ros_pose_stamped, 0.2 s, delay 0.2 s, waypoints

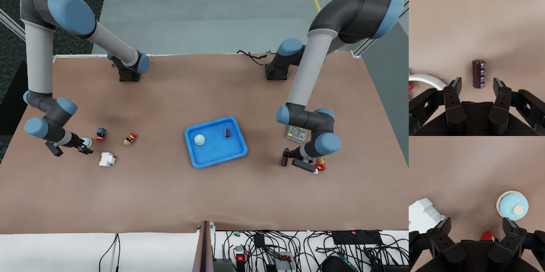R 581 -655 76, 0 0 -100, -66 -75 0, 85. L 648 489 81, 0 0 -100, -38 -92 0, 53. Camera 828 35 938, -34 -2 -94, -1 100 -2
right_pose: {position: {x: 0.5809, y: -0.6550, z: 0.0755}, orientation: {x: 0.935, y: -0.355, z: 0.000, w: 0.000}}
right_gripper: {position: 0.0847}
left_pose: {position: {x: 0.6477, y: 0.4887, z: 0.0814}, orientation: {x: -0.981, y: 0.195, z: 0.001, w: 0.001}}
left_gripper: {position: 0.0530}

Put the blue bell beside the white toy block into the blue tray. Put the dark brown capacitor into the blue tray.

right_pose: {position: {x: 0.5384, y: -0.7244, z: 0.0750}, orientation: {x: 0.932, y: -0.362, z: -0.001, w: 0.001}}
right_gripper: {position: 0.0848}
left_pose: {position: {x: 0.6474, y: 0.4887, z: 0.0815}, orientation: {x: -0.980, y: 0.197, z: 0.001, w: 0.002}}
left_gripper: {position: 0.0528}
